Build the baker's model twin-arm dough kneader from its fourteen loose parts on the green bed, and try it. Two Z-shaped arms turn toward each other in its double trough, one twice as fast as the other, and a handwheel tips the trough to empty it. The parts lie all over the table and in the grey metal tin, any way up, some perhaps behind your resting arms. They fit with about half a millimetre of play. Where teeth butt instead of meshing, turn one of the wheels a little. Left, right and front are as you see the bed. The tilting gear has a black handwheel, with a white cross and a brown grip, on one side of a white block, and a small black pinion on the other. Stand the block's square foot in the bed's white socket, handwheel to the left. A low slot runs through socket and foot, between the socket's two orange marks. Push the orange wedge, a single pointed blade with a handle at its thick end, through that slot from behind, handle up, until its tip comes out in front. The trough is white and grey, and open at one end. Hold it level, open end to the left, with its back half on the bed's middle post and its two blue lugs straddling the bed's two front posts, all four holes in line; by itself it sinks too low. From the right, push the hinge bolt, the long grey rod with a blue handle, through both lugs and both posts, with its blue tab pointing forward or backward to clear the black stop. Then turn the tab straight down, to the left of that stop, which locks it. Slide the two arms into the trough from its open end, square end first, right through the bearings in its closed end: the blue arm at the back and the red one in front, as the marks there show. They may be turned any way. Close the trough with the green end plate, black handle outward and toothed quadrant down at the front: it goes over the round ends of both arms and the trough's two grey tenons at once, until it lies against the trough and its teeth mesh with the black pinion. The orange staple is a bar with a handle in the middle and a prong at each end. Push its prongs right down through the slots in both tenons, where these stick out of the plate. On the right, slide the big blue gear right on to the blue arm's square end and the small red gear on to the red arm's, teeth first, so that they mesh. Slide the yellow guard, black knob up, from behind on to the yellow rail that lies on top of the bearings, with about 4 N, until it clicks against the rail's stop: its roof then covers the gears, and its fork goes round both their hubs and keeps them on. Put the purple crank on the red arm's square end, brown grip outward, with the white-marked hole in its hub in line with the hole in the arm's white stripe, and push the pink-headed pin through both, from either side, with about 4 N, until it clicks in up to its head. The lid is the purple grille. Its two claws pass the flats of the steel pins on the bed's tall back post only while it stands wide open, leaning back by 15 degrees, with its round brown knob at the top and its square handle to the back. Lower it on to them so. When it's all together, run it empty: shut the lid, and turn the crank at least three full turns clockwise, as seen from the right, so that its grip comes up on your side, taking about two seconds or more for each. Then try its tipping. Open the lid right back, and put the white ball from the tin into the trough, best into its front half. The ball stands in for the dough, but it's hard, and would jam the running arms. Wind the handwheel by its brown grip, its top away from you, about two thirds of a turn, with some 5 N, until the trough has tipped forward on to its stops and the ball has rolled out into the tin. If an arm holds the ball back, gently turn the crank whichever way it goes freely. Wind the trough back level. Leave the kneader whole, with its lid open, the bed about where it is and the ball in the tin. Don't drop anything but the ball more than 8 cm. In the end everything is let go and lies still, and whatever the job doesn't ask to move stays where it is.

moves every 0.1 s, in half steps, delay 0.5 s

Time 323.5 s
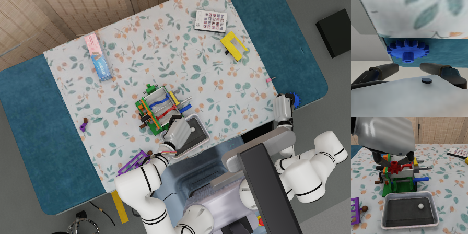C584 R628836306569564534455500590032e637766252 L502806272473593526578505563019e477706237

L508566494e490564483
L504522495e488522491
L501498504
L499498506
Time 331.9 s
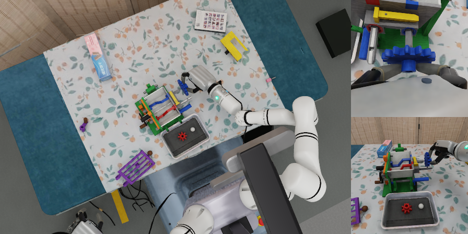C584 R510819321439575475448486584019e610755282 L417807193491579560421457544047e444742145

hold
hold
hold
R496500498499500498490
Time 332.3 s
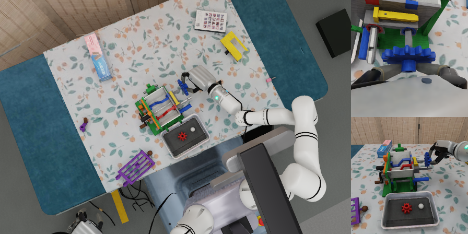C584 R510819321440576475448486584019e610754282 L417807192491580560421458544047e444742145

R492500496499500496490
R490498493
R488498491498498497490
R491502492
R490500493
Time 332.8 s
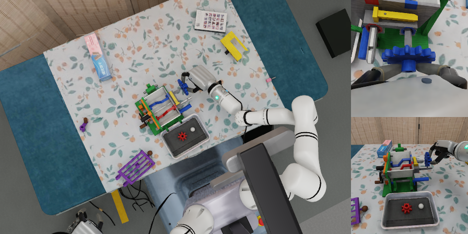C584 R510819322440576475448487584019e609754283 L417807192491580560421458544047e444742145

R491500492
R490500490
R490502490
R490502490
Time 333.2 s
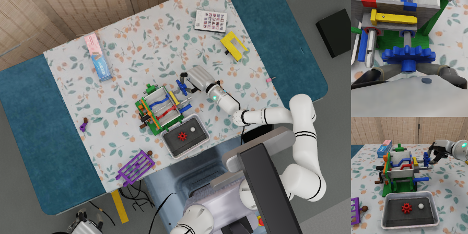C584 R509819321442577474447488584019e607753284 L417807192491580560421458544047e444742145

R490502490
R491500492
R488500491
R487500490
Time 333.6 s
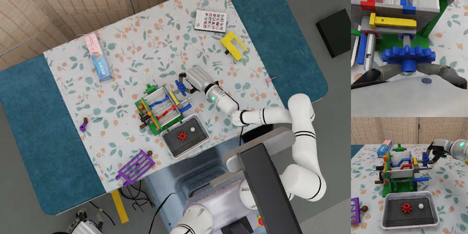C584 R508819320442578475447488584019e606753284 L417807192491580560421458544047e444742145

R500500500500500500490
R500500500
hold
hold
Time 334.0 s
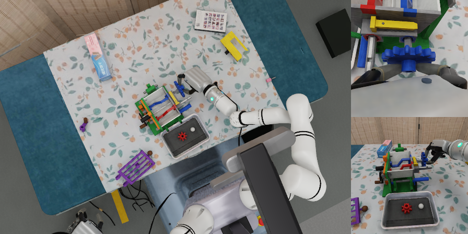C584 R507819320442578475448489585019e605753284 L417807192491580560421458544047e444742145

hold
R495500496
R494500495
R492500493
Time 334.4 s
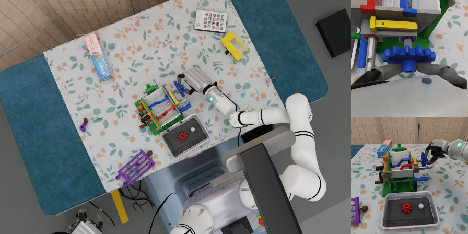C584 R506819320442578475448489585019e604753284 L417807192491580560421458544047e444742145

R500500500
hold
hold
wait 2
R500500500486500491490
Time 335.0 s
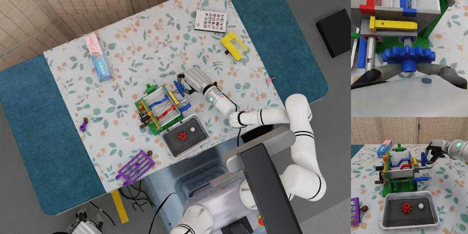C584 R506819320442578475448488585019e604753284 L417807192491580560421458544047e444742145

R502500499472500483490
R502496499467500480490
R503496500466500478490
R501498502466498478490
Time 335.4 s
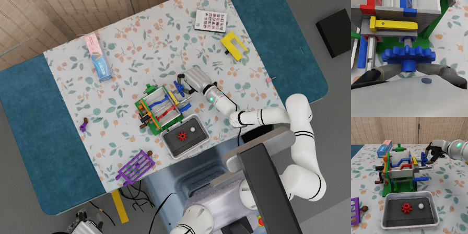C584 R506819320442578475448489584019e603750286 L417807192491580560421458544047e444742145

R501496502464498479490
R498496501479500488490
R497496502493502498490
hold
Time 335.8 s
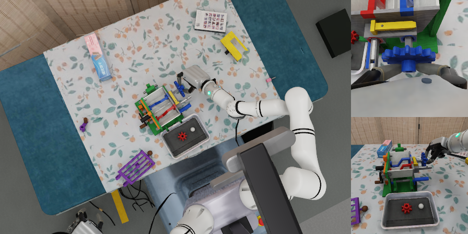C584 R507820319453578458448514584019e597737290 L417807192491580560421458544047e444742145

hold
hold
R499502498
R496500495
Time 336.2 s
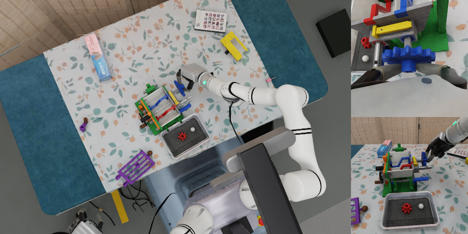C584 R507819320460574446449531580019e588724292 L417807192491580560421458544047e444742145

R494500495
R492500493
R492502493
R494502495
R491500494
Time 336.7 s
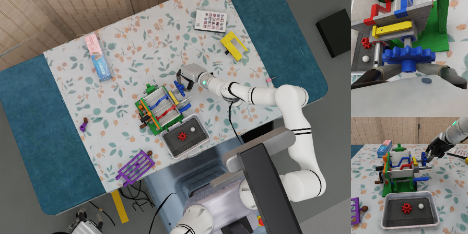C584 R507819320460574446449531580019e588724292 L417807192491580560421458544047e444742145

R491500494
R488500491
R488500491
R488498491
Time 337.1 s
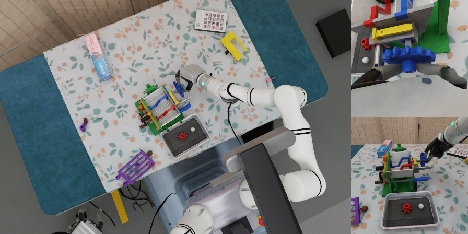C584 R506819319460574446450532580019e587724292 L417807192491580560421458544047e444742145

R500500500
R500500500
R502500503
hold
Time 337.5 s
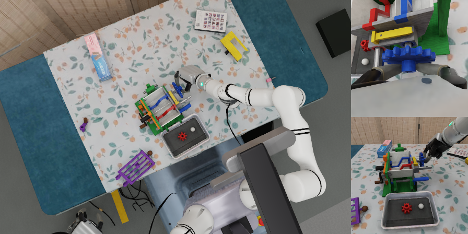C584 R505819318461575446450531581019e586724292 L417807192491580560421458544047e444742145

hold
R497500500
R493500498
R491500494502500499490
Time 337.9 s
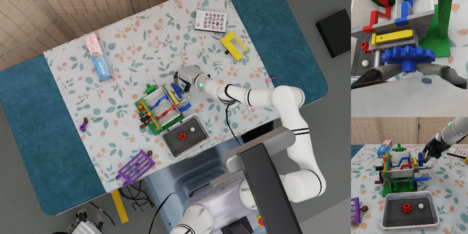C584 R504819318460574446449532580019e585724291 L417807192491580560421458544047e444742145

R490500493
R500500500
hold
hold
hold
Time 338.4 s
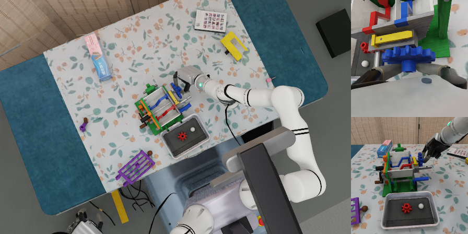C584 R503819318461575446449531580019e585724291 L417807192491580560421458544047e444742145

hold
R495500496
R491500494
R490500493
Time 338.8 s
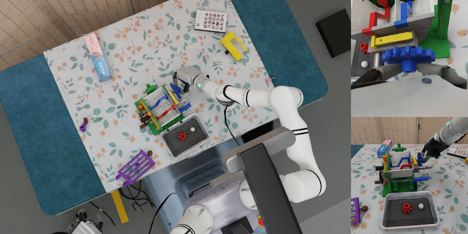C584 R503819317461575446449531580019e584724291 L417807192491580560421458544047e444742145

R500500500
R500500500
hold
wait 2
R499500498502498499490
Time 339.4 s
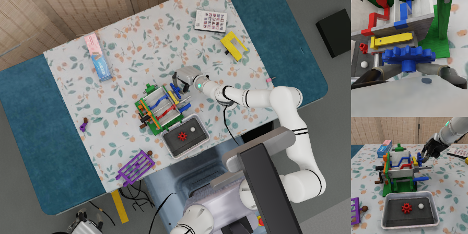C584 R503819317461575446450531581019e584724291 L417807192491580560421458544047e444742145

R498500497500496500490
R498500497500496503490
R496500495496498505490
R498500497496502505490
R495500496498506504490
R496500495502506499490
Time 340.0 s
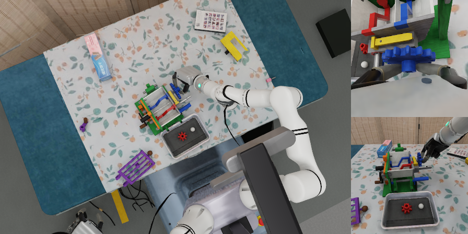C584 R503819317461575446449531580019e584724291 L417807192491580560421458544047e444742145

R496500495504502495490
R495500496504496495490
R494500495500492497490
R500500500500500500490
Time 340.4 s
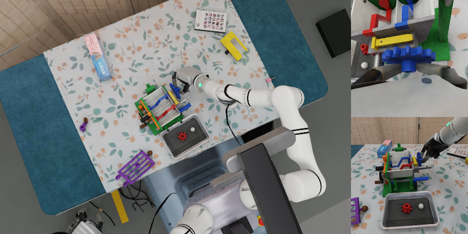C584 R502819317459573445449531580019e585725291 L417807192491580560421458544047e444742145

R500500500500500500490
hold
hold
hold
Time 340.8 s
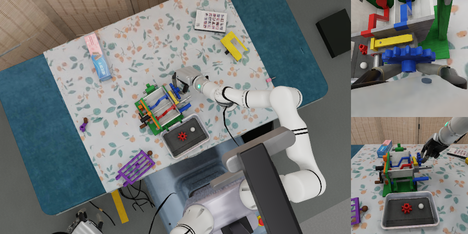C584 R502819317462575447449531580019e584725291 L417807192491580560421458544047e444742145

hold
R499498498496498505490
R499498496494496512490
R500500500500500500490
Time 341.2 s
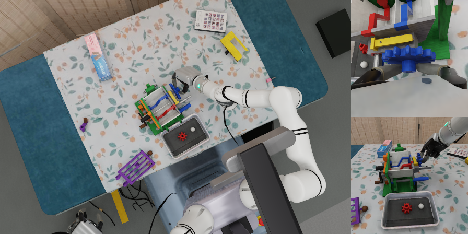C584 R502819317461575447449531580019e585725291 L417807192491580560421458544048e444742145

R500500500500500500490
R495496496
hold
hold
hold
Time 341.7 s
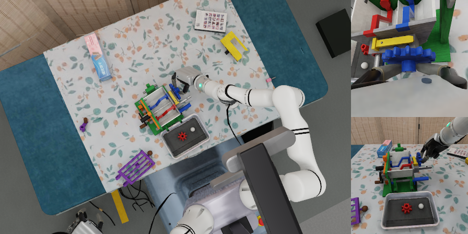C584 R503820317460573445448531579019e586726292 L417807192491580560421458544048e444742145

R497498500500504503490
R498498497498510504490
R498500497500508500490
R496500498504504495490
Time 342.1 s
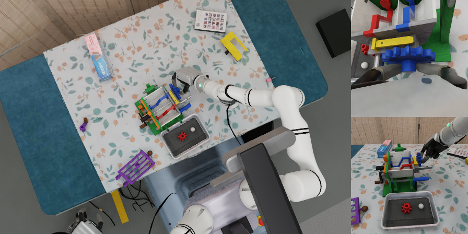C584 R502819317459573445447530579019e586726292 L417807192491580560421458544048e444742145

R495500496502498496490
R495500496502492499490
R496500498497494502490
R498500497496498505490
R496500495496504505490
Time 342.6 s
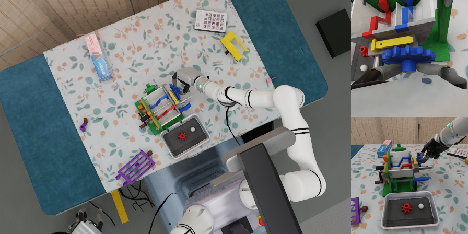C584 R502819317457573447450530581019e586727292 L417807192491580560421458544048e444742145

R496500495500506503490
R495500496502504499490
R495500496504502495490
R500500500500500500490
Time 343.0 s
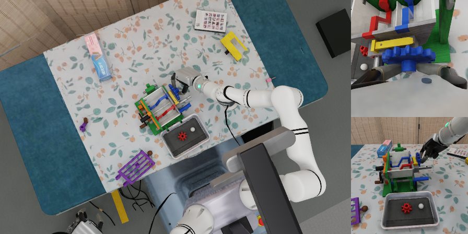C584 R501819316458572445447530580019e586726291 L417807192491580560421458544048e444742145

R500500500500500500490
hold
hold
hold
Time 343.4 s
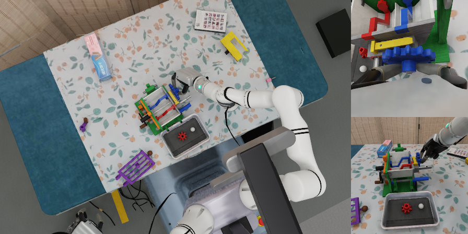C584 R501819316458573447450530581019e586727291 L417807192491580560421458544048e444742145

hold
R500500500500500500522
R500500500500500500522
R500500500500500500517
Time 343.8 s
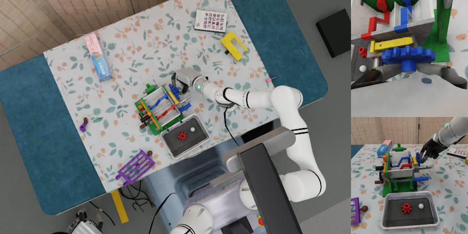C584 R501819316458573447450530581019e585727291 L417807192491580560421458544048e444742145

R500500500500500500506
hold
hold
hold
hold
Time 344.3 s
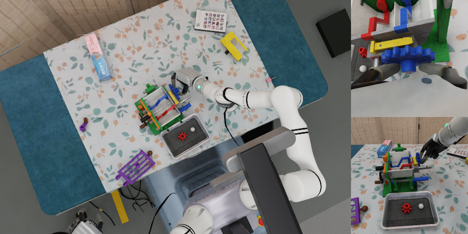C584 R501819316457573447450530581030e585726291 L417807192491580560421458544048e444742145

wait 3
R507486510
R514474519
R519466526
R520468523
R513460498512490499500
R506454475526480498500
R502444456536468498500
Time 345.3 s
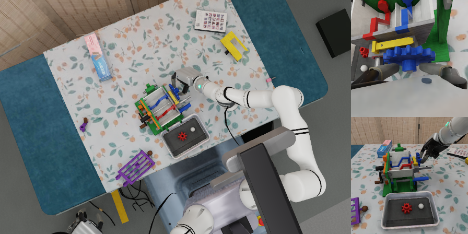C584 R502817318457573447450530581030e586724291 L417807192491580560421458544048e444742145

R508440454543464497500
R507450447550460497500
R509464438555456496500
R508492434556454498500
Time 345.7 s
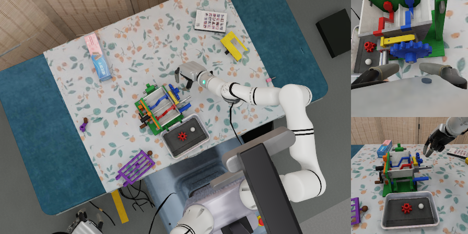C584 R505809318462578450445524580030e591719292 L417807192491580560421458544048e444742145

R509514433556456498500
R510528430555456496500e496564501
R506526428555454496500e490560497
R507528430554454495500
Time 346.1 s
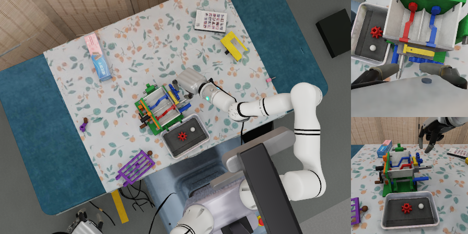C584 R506799307476593472424499565030e596719292 L417807192491580560421458544048e444742145

R509528428552454496500
R509530428553454497500
R508532431555456496500
R508552431554456495500
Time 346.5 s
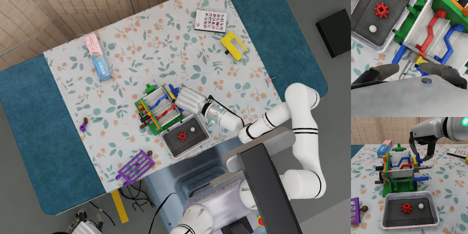C584 R508803292482598510406480527030e597731291 L417807192491580560421458544048e444742145

R507568430554454495500
R509590436549456495500
R507598440545460496500
R508594451539468495500
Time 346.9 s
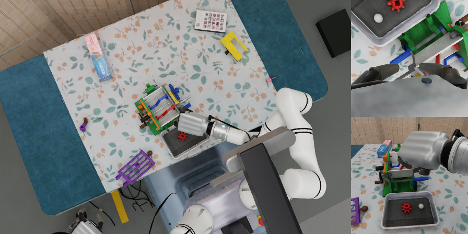C584 R509808280478590538402480492030e595741290 L417807192491580560421458544048e444742145

R505582454530472497500
R502548473517486500500
R502516489504496499500
hold
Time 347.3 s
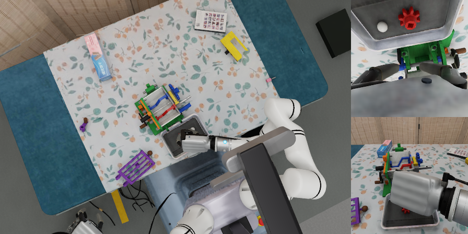C584 R510826267464571561411494455030e590754284 L417807192491580560421458544048e444742145

hold
hold
hold
R493510510
